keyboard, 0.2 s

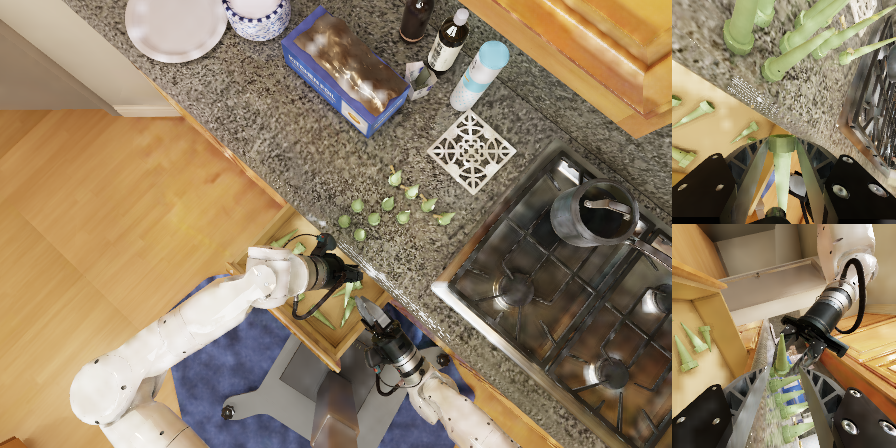R 69 905 -49, -61 -14 78, 29 -95 6, 39. L 43 906 14, 56 82 3, 82 -56 -13, 31. Camera 952, 0 99 14, 100 0 0

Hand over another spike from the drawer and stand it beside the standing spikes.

R> a5 f1 w8 L> x31
